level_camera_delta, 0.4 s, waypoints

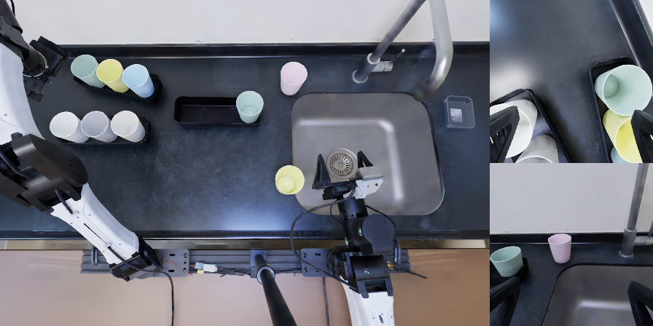R 220 595 158, -11 9 99, 99 7 11, 94. L -499 595 374, -32 91 27, 47 -10 88, 93. Camera 763, -1 97 24, 100 1 0

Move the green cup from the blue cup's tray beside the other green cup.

R500500500500500500500 L505491573518498519501
